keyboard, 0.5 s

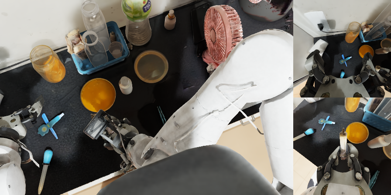R -118 809 123, -65 60 46, 58 0 81, 17. L -325 687 160, -17 58 80, 97 -3 23, 120. Camera 887, 0 97 25, 100 0 0

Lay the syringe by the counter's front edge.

R> d2 s5 k18 e5 l23 x17
